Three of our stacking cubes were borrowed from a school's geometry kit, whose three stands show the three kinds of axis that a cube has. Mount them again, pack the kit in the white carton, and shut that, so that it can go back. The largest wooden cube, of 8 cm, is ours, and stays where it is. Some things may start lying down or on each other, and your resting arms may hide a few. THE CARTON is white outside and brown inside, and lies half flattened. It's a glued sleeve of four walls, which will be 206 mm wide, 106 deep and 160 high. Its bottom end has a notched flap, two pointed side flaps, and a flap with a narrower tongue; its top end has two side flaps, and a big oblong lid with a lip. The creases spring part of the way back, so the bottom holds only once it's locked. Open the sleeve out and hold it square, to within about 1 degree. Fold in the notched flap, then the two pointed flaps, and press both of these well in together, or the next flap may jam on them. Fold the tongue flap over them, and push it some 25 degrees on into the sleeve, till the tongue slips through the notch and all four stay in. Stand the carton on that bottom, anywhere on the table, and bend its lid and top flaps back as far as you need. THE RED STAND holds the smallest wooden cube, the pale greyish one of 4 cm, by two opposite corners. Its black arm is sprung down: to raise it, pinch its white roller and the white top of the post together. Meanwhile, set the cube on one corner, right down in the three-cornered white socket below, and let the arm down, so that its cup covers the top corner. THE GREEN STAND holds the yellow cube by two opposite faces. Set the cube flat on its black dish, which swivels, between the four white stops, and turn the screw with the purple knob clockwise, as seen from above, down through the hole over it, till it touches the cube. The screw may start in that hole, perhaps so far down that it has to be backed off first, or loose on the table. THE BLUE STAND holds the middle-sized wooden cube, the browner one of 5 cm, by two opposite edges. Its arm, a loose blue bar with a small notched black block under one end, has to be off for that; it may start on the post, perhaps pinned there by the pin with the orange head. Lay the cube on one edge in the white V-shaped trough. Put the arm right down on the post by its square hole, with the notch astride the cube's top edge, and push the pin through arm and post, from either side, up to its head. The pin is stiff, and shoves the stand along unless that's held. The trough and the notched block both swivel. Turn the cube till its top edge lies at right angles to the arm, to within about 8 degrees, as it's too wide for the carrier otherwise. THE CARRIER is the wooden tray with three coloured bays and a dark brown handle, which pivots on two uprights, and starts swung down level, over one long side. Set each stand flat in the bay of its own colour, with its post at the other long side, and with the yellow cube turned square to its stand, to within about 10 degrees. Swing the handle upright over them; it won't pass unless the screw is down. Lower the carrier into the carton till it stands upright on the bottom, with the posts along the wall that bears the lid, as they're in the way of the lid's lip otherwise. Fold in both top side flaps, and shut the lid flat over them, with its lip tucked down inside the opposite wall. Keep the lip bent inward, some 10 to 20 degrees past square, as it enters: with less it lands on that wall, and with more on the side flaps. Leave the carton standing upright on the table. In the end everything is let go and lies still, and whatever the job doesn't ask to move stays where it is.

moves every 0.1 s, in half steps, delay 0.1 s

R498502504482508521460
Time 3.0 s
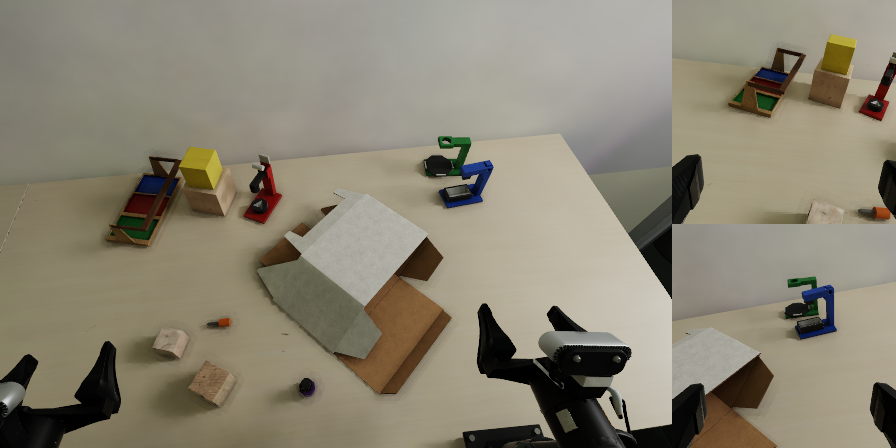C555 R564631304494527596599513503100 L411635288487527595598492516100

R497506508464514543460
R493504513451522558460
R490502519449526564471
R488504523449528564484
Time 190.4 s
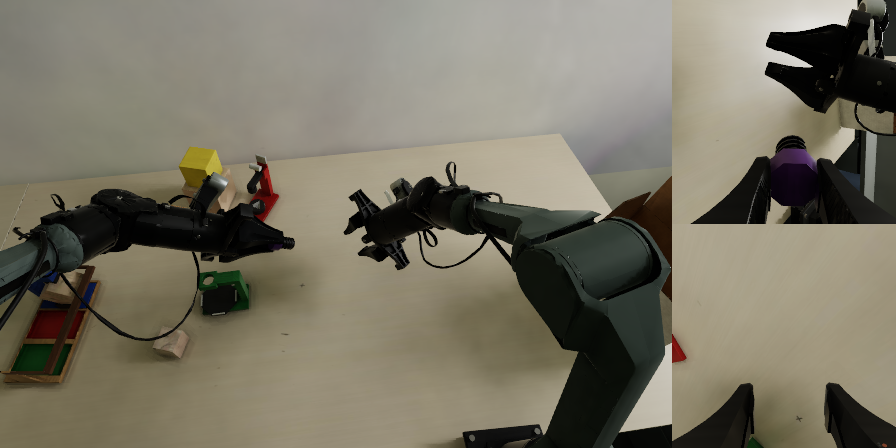C555 R512668355460587530564550442043 L475635331578561517560421508026

R536518605569464447500 L465540465433466531490
R517504606570460452500 L458538471437462533490
R494490600570454458500 L452534478441456535490
R476482592569450464500 L445530483447450538490
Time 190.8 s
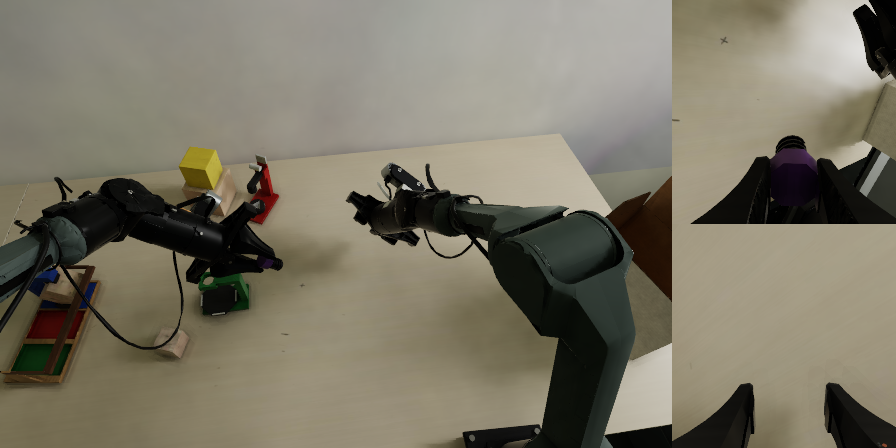C555 R516671371474581552587543476043 L470641327564577506566441546026

R452474576569444471500 L439526489453444540490
R433470565568438473500 L434524495456440543490
R410468543566434481500 L430518502464434543490
R396468526561430485500 L425512506470430544490
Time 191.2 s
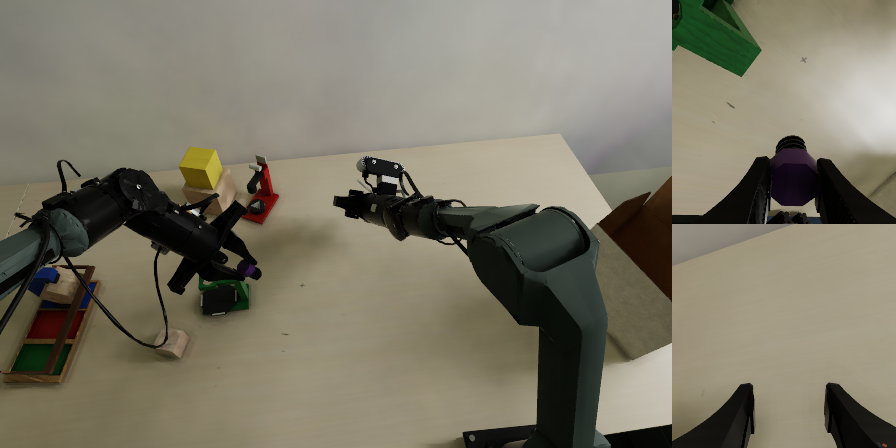C555 R510668380468567567594532512043 L462644326546589503559467574026

R384472501557424491500 L421506512478424542490
R375476480555420492500 L418500517484422543490
R372484451548416498500 L416494523493420542490
R369490429542414501500 L416488525501420540490
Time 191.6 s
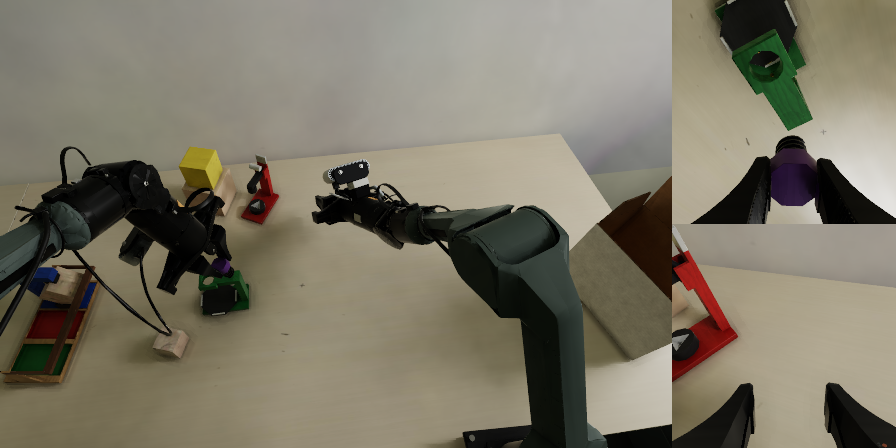C555 R492665381445550566581515556043 L451645329523597505528488595026

R378500402536410505500 L436508521504440530490
R385508380530408506500 L457526515504460520490
R401516355523406508500 L475524508503482510490
R417522341517404507500 L488522503502492506490
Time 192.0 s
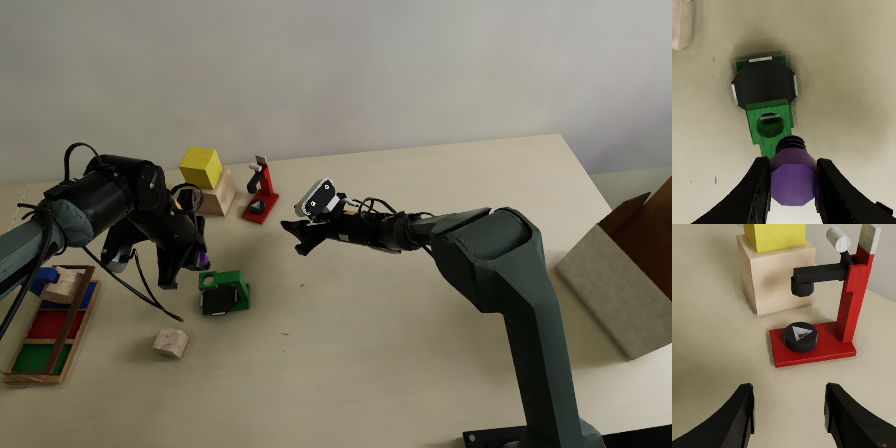C555 R471667363415540536539500592043 L442646332505599510498490599026

R442528325509402509500 L490514501500496506490
R463532314503402508500 L490510499
R483522368500432506500 L490510499
R492508425498462506500 L492508499
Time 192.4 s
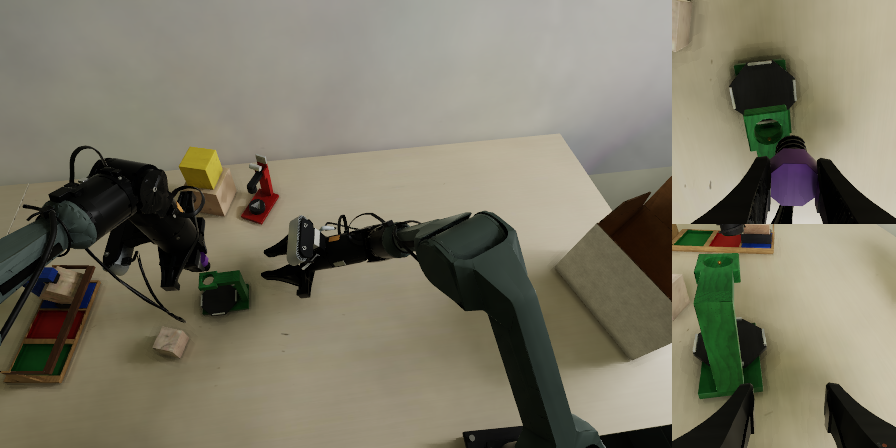C555 R463672336407537492490496599043 L442647332504599510497490599026

R498498472498484506500 L494508500
R499494488498494506500 L496506500
R501496490496496506500 L498504500
R501496490496496506500
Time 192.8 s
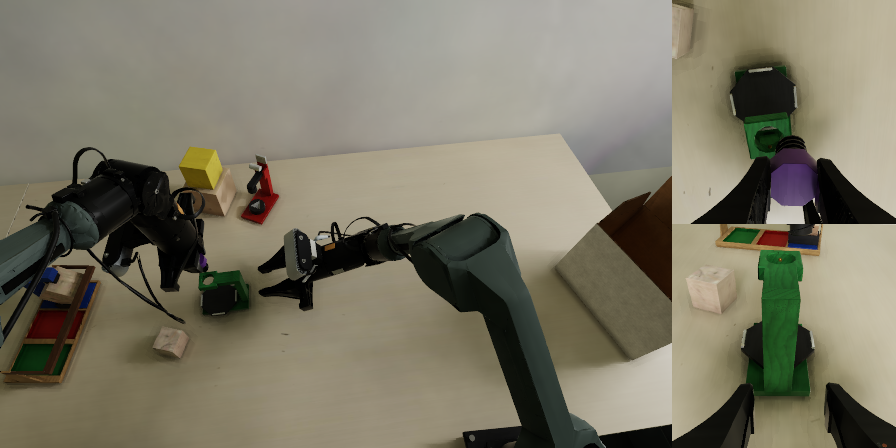C555 R462672333408536487485496599043 L441648332503599510497490599026

R501498492496496504500
R502498496
hold
hold
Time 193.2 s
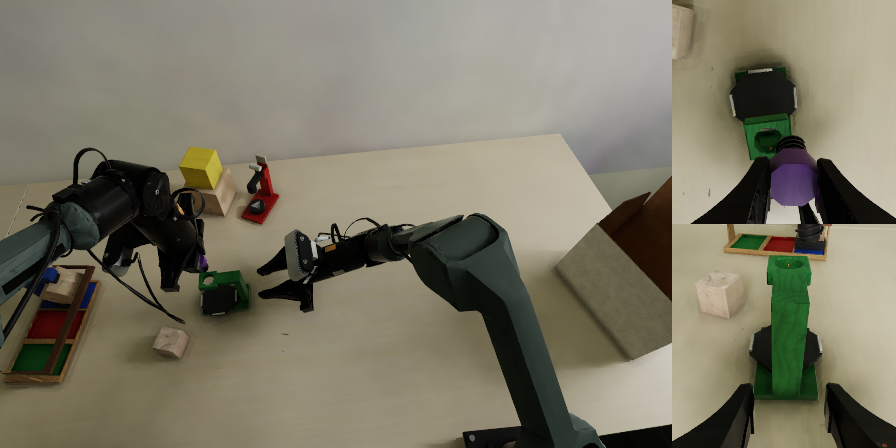C555 R462671332407534485483497599043 L441648332503599510497490599026

hold
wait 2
R482508499
R470512496500502500500
R464516495
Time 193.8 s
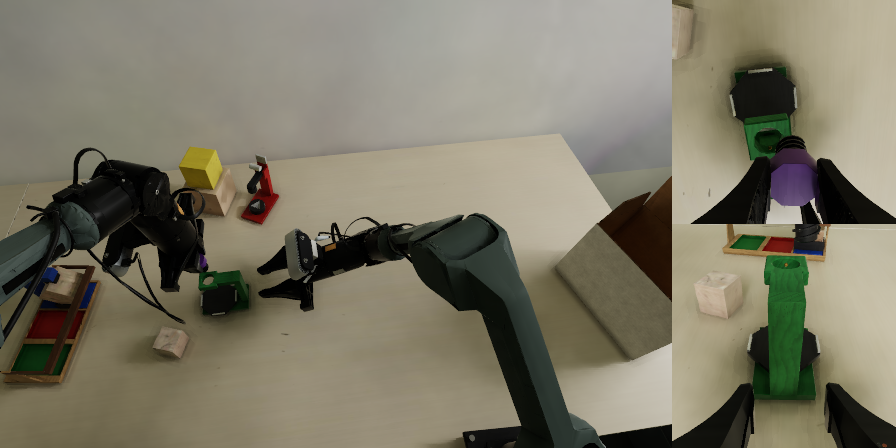C555 R461672333407534485483497599043 L441648332503599510497490599026

R470512496
R476512500
R478510502500506498500
R478512502500506498500
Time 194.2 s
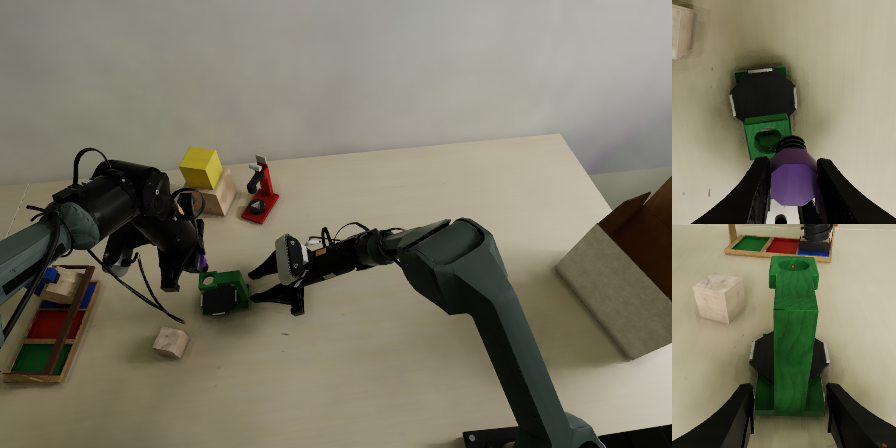C555 R457673331407534485483497598043 L441648332503599510497490599026

R478512502500506498500
R480510500
R480510502
R482510503
